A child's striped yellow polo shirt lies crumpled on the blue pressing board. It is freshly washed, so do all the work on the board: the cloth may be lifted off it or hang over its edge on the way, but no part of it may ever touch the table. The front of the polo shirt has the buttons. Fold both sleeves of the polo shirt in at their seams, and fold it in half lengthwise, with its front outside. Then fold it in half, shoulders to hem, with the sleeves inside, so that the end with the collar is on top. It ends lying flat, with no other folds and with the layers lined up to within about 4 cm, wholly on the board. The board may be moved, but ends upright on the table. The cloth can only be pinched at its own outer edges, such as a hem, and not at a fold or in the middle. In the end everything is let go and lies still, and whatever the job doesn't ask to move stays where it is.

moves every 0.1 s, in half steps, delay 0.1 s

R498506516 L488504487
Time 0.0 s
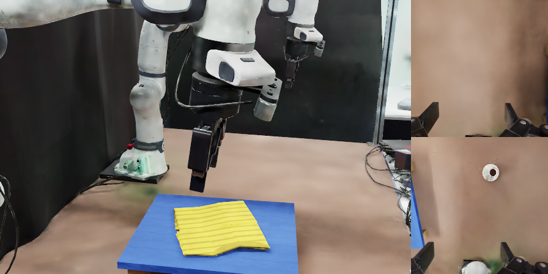C518 R499573417487599505479503402088e393520438 L574584652490599510472507404087e471524688

R498512535501500498500 L475508476496500499500
R495528577502502494500 L441520445492498497500
R494540615504502489500 L413528417487496495500
R488550645505504487500 L384534396486494493500
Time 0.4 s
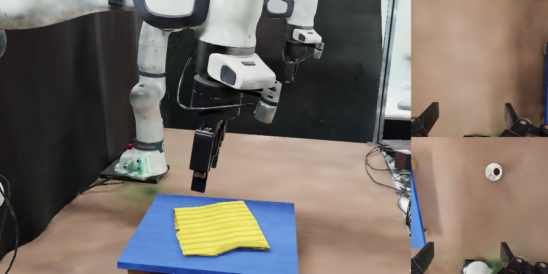C518 R499576422487599506480503402088e392520439 L572586647489599508471505404087e469524688

R480554661505504485500 L366536390484494490500
R475556663506506483500 L357538391484494490500
R475558663506506483500 L355538394483492489500
R474560659506508483500 L358540399483492489500
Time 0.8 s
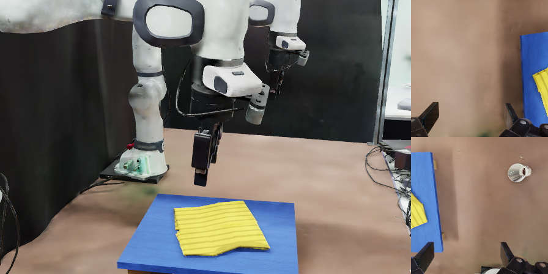C518 R500583443491599509480507402088e386519442 L558591631491600502471499404087e459521688

R475560657508508484500 L362542401483490489500
R478560656508508484500 L363542402483490489500
R478560654508508484500 L366542400483490489500
R481558653508508484500 L369542399482490491500
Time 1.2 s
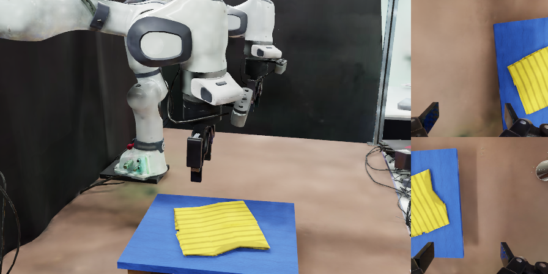C518 R497593471499599513480512403088e379519446 L536598611495600493472491404087e444518689

R483558653507508486500 L370540400482490491500
R483556651507508486500 L376538402482490491500
R485556652507506486500 L380536403482490491500
R489548630507506488500 L404528425484492492500
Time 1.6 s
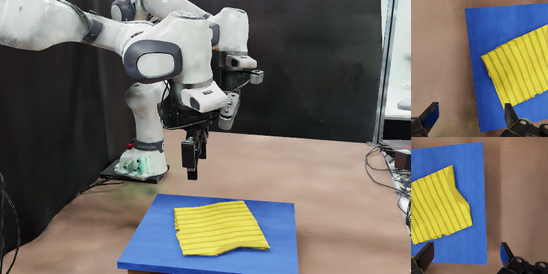C518 R495601492505599515479516403088e377519448 L519604596497599486474485405087e436518690

R494542611506506489500 L425520443488492493500
R501526568506506494500 L457508472491492495500
R505514538506506496500 L481500489493492495500
R509506516503504497500 L494494498494494498500
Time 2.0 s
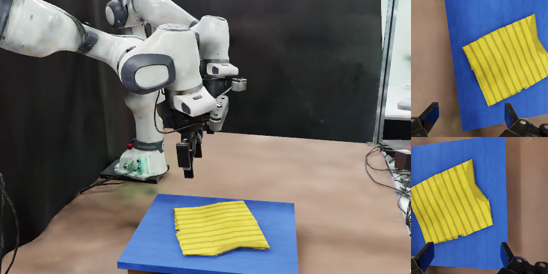C518 R493607511510598517479519404088e378519450 L506609585500598480474481405087e432519690

R508502507 L498494499496494499500
R506500506 L496492499496494499500
R504500506 L496492499496494499500
R504500506 L496494501496496499500
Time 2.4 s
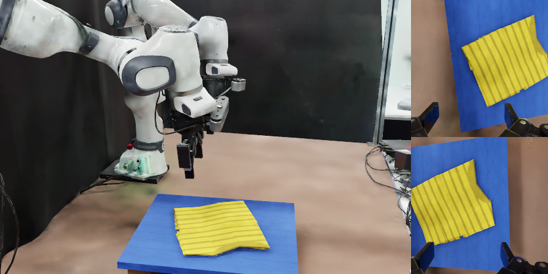C518 R493608512510598518479519404088e379519450 L506608585501598479475480405087e431519690

R504500506 L497496503
R504500506 L497498503
R502502505
R501502503
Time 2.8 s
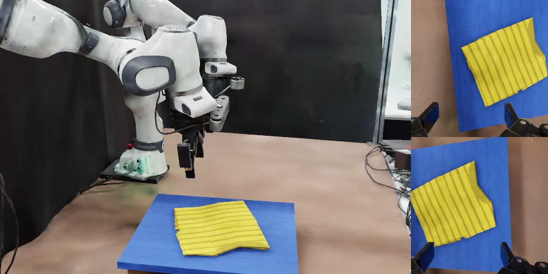C518 R494608512511598518478520404088e379519451 L505608585502598478476479405087e429519691

hold
hold
hold
hold
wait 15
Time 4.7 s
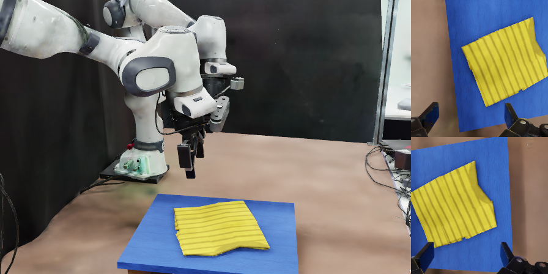C518 R494608512512598518478520405088e379519451 L505608586502598478476479405087e429519691

R507514498496492499460 L507494515497500503474
R515532499494484500460 L512490532496500505474
R537572497484462498463 L528480574489502513477
R560610494475444497473 L537472615485504518487
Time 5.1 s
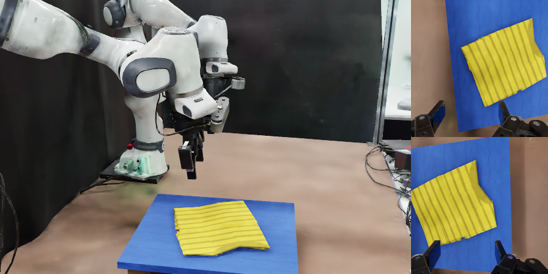C518 R494610513511598518482519404069e381519451 L506607586500597476478477405068e429519692

R578640496468430499483 L542464654481506523500
R590654503467422503492 L540460672478506524500
R597654508469420508500 L534456676478506524500
R600648513471422511500 L531458673478506524500
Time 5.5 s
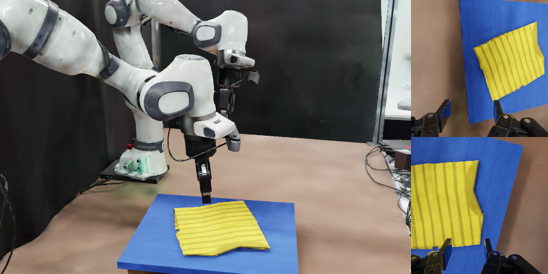C518 R500626510509599506509506401047e394521451 L515604602490595469480468407060e428519696

R586618514478436509500 L520464645480508520500
R569592514482450508500 L512470619482508519500
R547552511487468506500 L499480574487508512500
R530522505490480503500 L489484541493506508500
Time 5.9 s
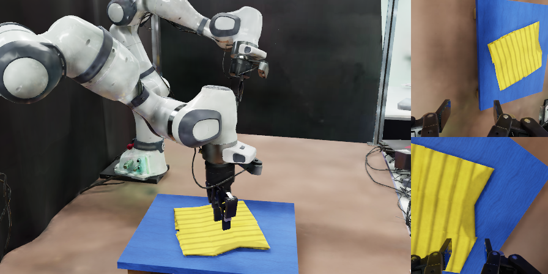C518 R511647511504600498542496409047e416530452 L522599626480589460484456412060e427519701

R520502499491490501500 L486488516496506505500
R513496494491492501500 L482488508497506503500
R509496493491494501500 L485488507497506503500
R507498492491494501500 L485490507497504503500
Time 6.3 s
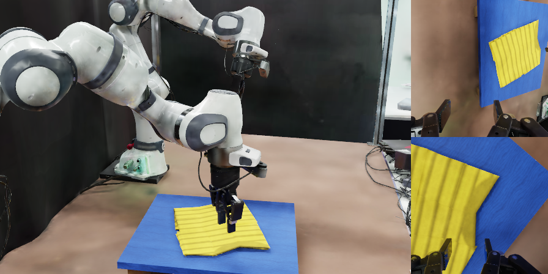C518 R513648512503600497546496411047e420532452 L523598629478588458484454413060e427519701

R506500494494496500500 L488490509
R506502496 L494494511
R503504497 L497496508
R503504499 L498498506
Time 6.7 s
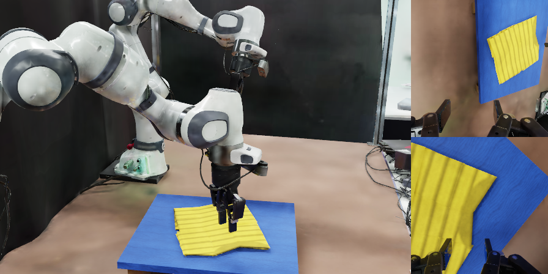C518 R514648511504600494548493412047e421533453 L521597629476587458483453413060e427519702

hold
hold
hold
L500504500
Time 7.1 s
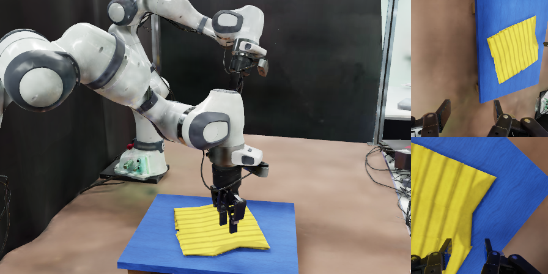C518 R514648511503600494548493413047e421533453 L521596630476587457483453413060e426519702

L500504500
L500504500
L500504500
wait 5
R500534500498500499488
R500568500496500499488
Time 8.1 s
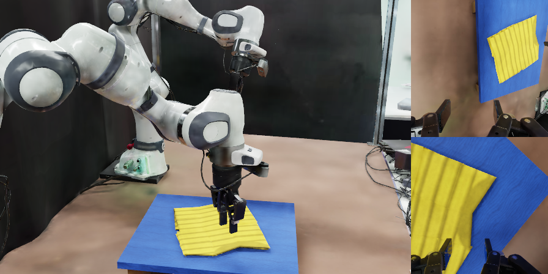C518 R514648511503600494548493413045e422533453 L521597630476587457483453413060e426519702

R500586500496500499491
R502592501
R504574501
R504552499501504496500
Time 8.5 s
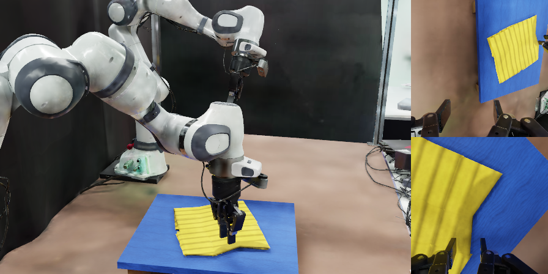C518 R514658511502600492550491414035e425536454 L521597630476587457483453413060e426519702

R504530499501506496500
R504514501502504494500
R504508501502504494465
R503508503502504494465
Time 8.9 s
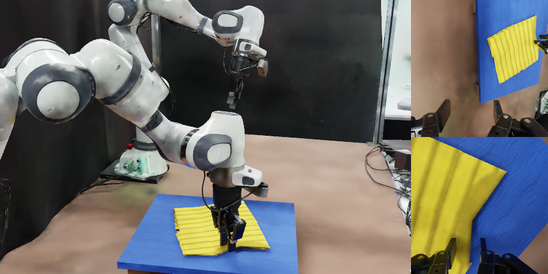C518 R514662511502600492550492414033e428538455 L521597630476587457483453413060e426519702

R502508501501504496469
R500508500501504496479
R498508499501504496488
R498508499501502498488
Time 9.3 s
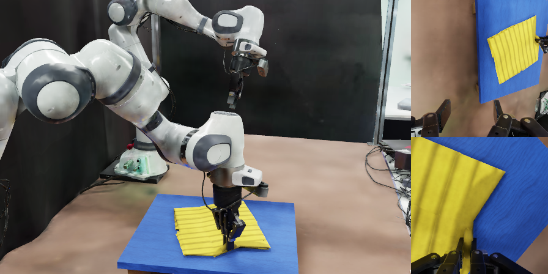C518 R515663511503600492549492413012e428538455 L521597630476587457483453413060e426519702

R498504499500502500488
hold
hold
hold
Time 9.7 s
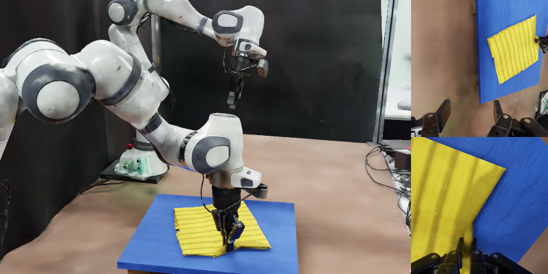C518 R514663511504600492548491413012e427538455 L521597630476587457483453413060e426519702

R500476500
R501454503499500504490
R498416518490502503490
R493382531484504503490
R485366560476508502490
R480362580471512498490
